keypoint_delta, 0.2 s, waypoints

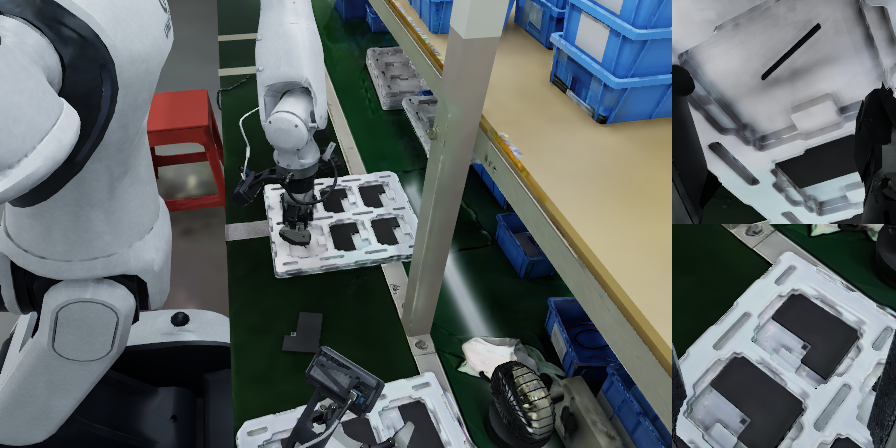R 47 552 279, 54 38 76, 81 0 -58, 81. L -66 680 734, 0 100 -1, 26 1 97, 61. Camera 726, 0 67 74, 100 0 0

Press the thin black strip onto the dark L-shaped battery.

R500500500504500497496500503 L500500502510500491488500508
